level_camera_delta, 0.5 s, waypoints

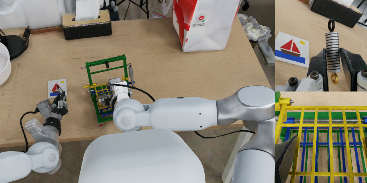R -95 934 738, -23 60 76, 96 0 29, 71. L -292 941 733, 1 18 98, 87 -49 8, 15. Camera 1037, 0 78 62, 100 0 0

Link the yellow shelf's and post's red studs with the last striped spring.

R500500500500500500460 L518494504514496493485
